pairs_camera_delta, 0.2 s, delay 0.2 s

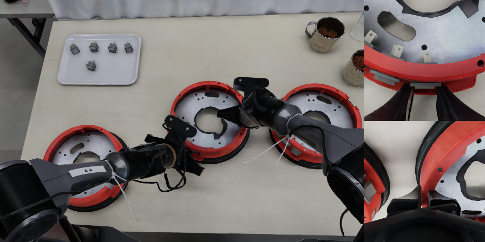R 177 -5 848, 9 12 99, -99 -8 10, 8. L 3 81 828, 31 1 95, 82 50 -27, 24. Camera 853, -7 -38 -92

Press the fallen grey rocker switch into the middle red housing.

R: position x=+1 y=+11 z=+5 rotation rx=-1.6 ry=+0.8 rz=-0.8 grip=-8 | L: position x=-1 y=+1 z=+0 rotation rx=+0.0 ry=-0.2 rz=+0.1 grip=-5
